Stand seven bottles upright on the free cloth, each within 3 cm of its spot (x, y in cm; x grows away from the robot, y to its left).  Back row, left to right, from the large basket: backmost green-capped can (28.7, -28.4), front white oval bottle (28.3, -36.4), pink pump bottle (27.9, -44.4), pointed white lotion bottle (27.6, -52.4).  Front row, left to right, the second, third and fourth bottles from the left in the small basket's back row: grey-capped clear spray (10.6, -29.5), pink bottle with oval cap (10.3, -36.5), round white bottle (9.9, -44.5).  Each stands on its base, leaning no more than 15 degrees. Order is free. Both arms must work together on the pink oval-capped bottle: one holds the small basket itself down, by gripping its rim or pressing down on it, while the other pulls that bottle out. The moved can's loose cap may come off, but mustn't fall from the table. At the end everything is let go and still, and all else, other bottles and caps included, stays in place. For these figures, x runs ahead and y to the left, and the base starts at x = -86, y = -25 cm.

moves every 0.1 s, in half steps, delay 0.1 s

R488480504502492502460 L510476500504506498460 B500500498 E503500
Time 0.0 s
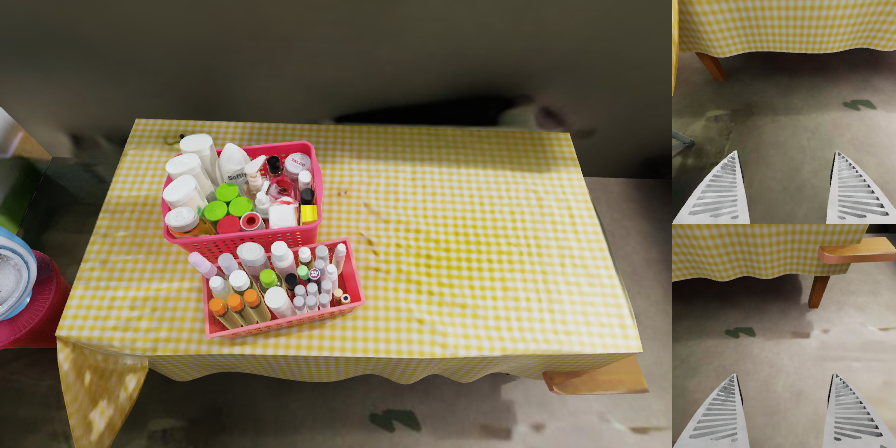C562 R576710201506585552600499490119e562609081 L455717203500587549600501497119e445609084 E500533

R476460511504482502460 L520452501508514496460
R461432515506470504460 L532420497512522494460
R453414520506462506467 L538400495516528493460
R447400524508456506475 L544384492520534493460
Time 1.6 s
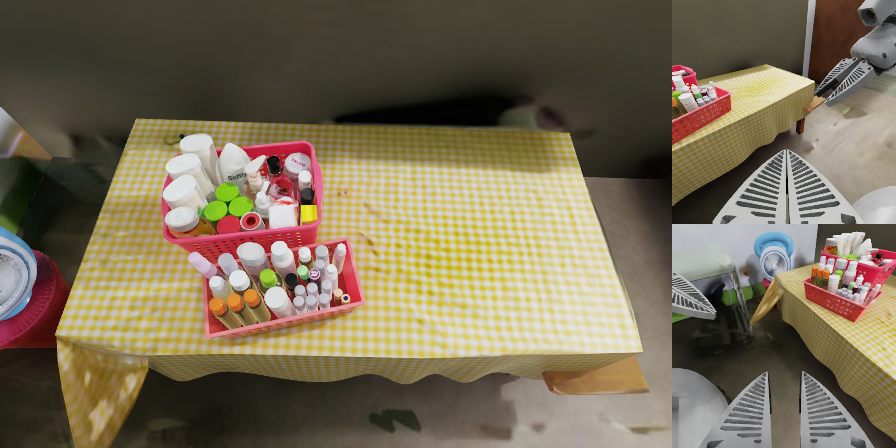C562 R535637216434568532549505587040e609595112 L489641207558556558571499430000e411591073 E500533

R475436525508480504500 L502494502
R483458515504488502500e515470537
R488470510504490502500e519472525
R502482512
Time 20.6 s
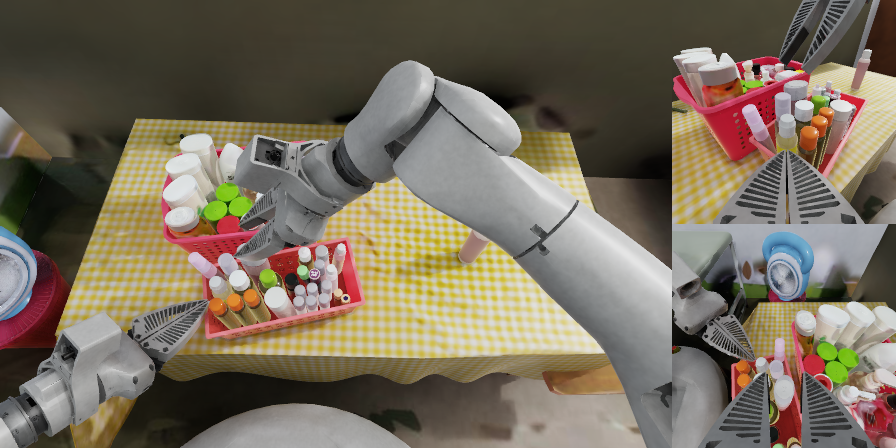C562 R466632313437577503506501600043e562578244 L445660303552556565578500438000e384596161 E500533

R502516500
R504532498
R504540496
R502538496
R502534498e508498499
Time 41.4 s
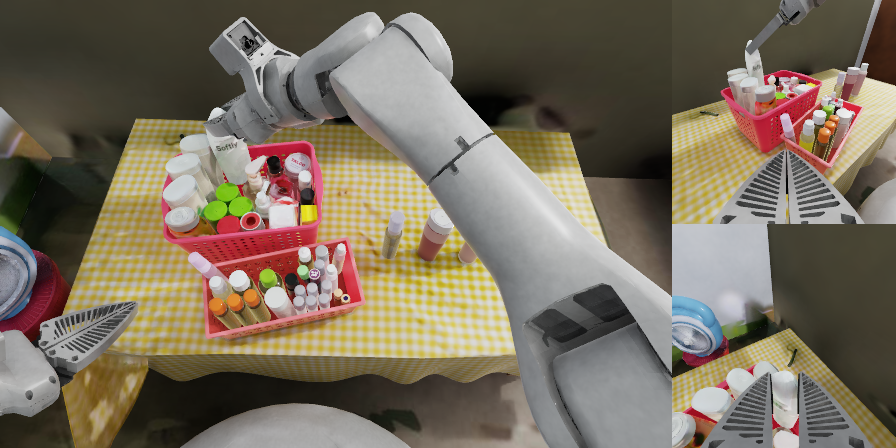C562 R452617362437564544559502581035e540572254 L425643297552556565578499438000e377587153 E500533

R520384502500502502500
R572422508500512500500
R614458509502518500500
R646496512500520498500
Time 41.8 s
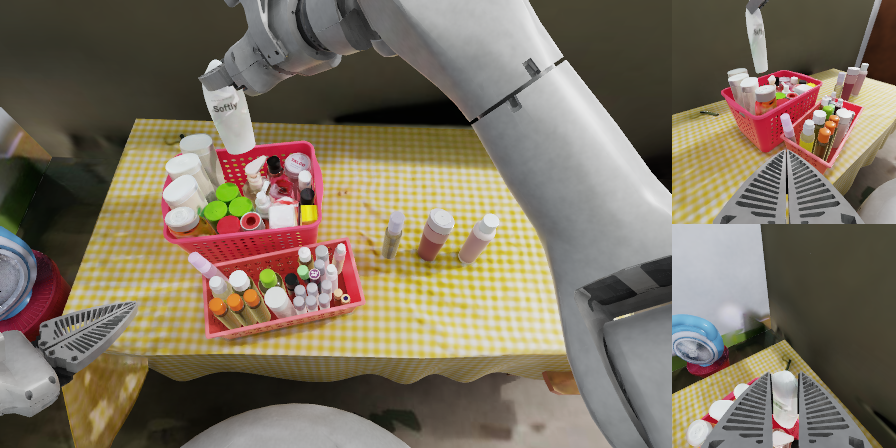C562 R461595363439563548563502578035e546565257 L425643297552556565578499438000e377587152 E500533

R650514508498520498500
R652514508498522500500
R650514506498522500500
R650516506498522498500
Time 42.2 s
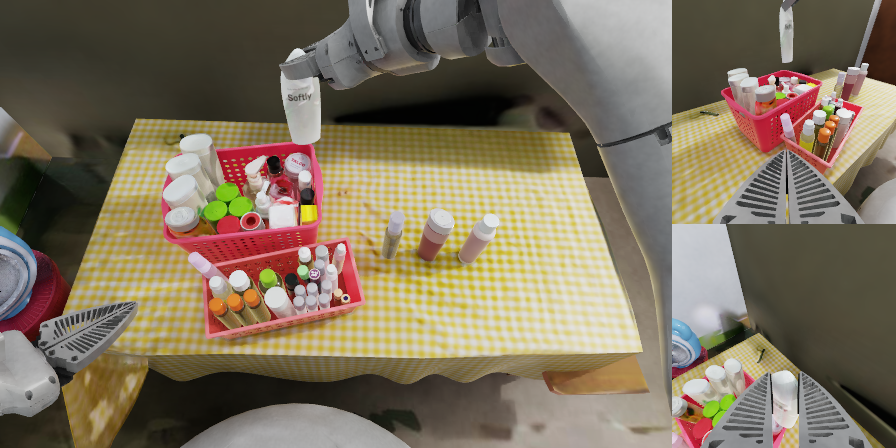C562 R489594366446563556573502568035e560569252 L425643297552556565578499438000e377587152 E500533

R650514508498522498500
R650514508498522500500
R650512506498522500500
R648510508498520500500
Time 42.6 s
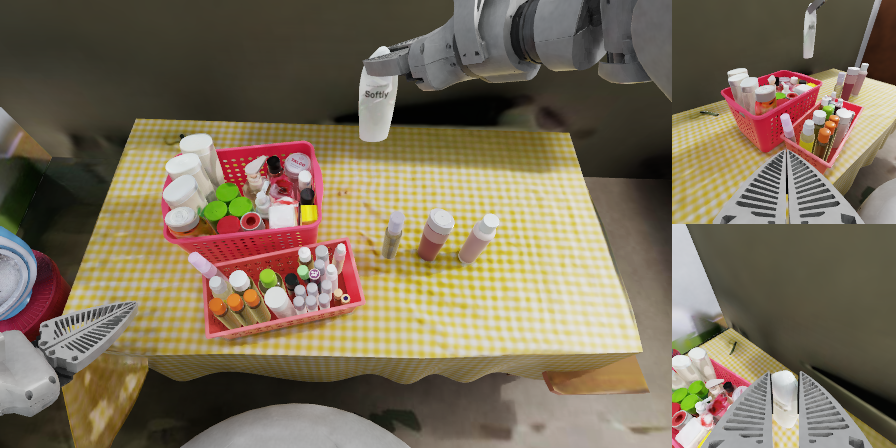C562 R519595369456563564583502555035e571570245 L425643297552556565578499438000e377587152 E500533

R646508510500520500500
R648504510500522500500
R646506508500520500500
R644510510500520500500
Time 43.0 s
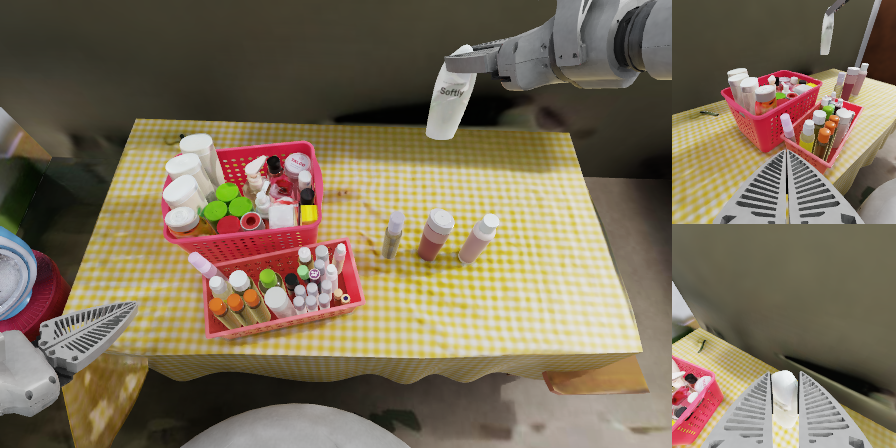C562 R548596371466564569591502542035e579568240 L425643297552556565578499438000e377587152 E500533

R646514512500522500500
R632540511500520498500
R618562509502516498500
R580592504500510500500
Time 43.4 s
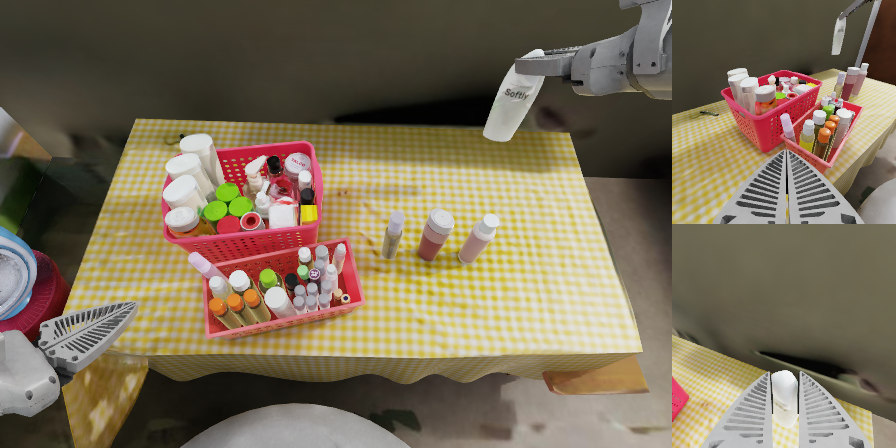C562 R575602374476564573596502529035e583568237 L425643297552556565578499438000e377587152 E500533

R552610502500506500500
R520620500
R504624498
R494606498
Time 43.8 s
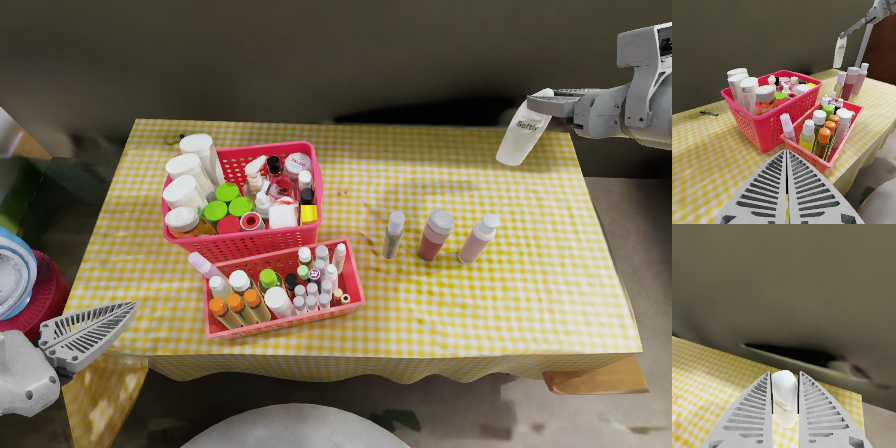C562 R585619375480563575597502525035e582572235 L425643297552556565578499438000e377587153 E500533

R492588497
R494556500
R496536500
R496514502
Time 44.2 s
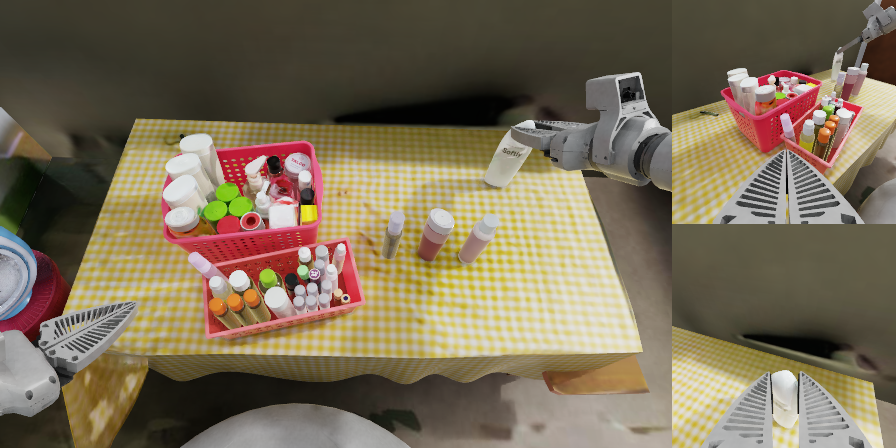C562 R584638375479564574597502525035e577578234 L425643297552556565578499438000e377587153 E500533

R496502502
hold
hold
R498494500500500500525
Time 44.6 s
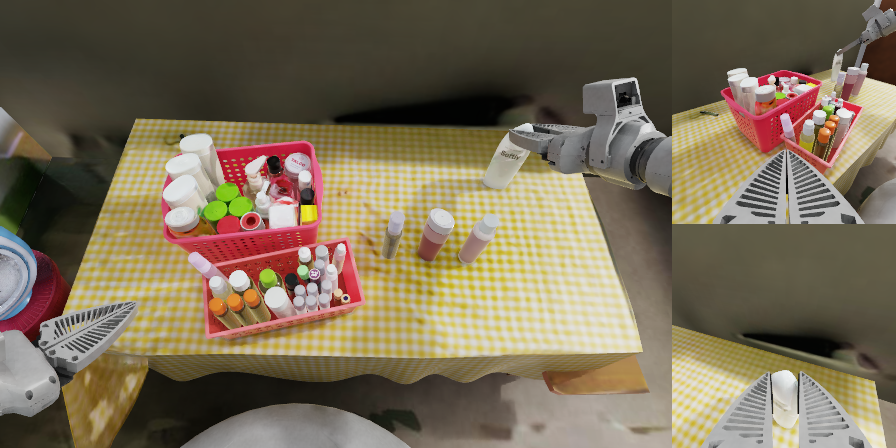C562 R584639375479564574597502525035e577578235 L425643297552556565578499438000e377587153 E500533

R498490500500500500525
R500470498500500500516
R504452498
R476436494498496498500
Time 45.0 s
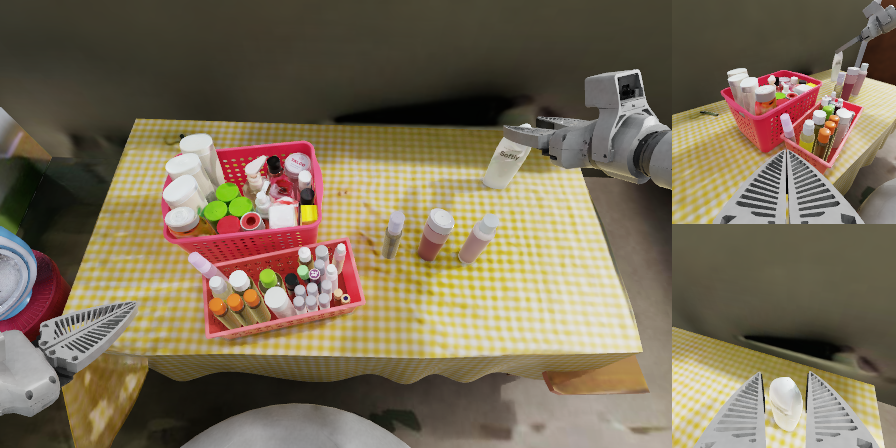C562 R584635375479563574597502526058e578577234 L425643297552556565578499438000e377587153 E500533

R448428492496492498500
R407454487496486498500
R379482484494482496500
R359504479492478495500
